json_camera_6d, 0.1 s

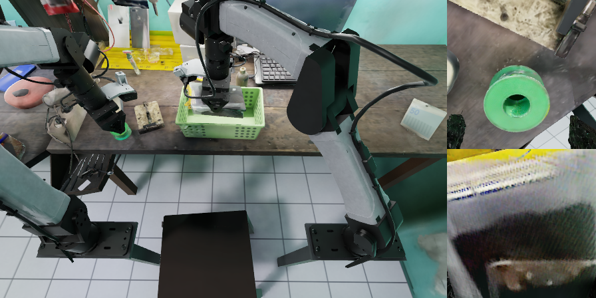R -17 -145 602, -3 48 88, 8 -87 48, 86. L -317 -77 624, 6 48 87, 70 60 -38, 76. Camera 551, 0 -52 -86
{"right": {"position": [-0.017, -0.145, 0.602], "rotation": [-0.996, -0.086, 0.008, 0.080, -0.874, 0.479], "gripper": 0.086}, "left": {"position": [-0.317, -0.077, 0.624], "rotation": [0.708, -0.638, 0.302, 0.703, 0.599, -0.383], "gripper": 0.076}}

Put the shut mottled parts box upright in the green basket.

{"right": {"position": [-0.019, -0.123, 0.641], "rotation": [-0.997, -0.057, 0.057, 0.079, -0.846, 0.527], "gripper": 0.045}, "left": {"position": [-0.317, -0.068, 0.642], "rotation": [0.708, -0.645, 0.288, 0.703, 0.609, -0.367], "gripper": 0.076}}
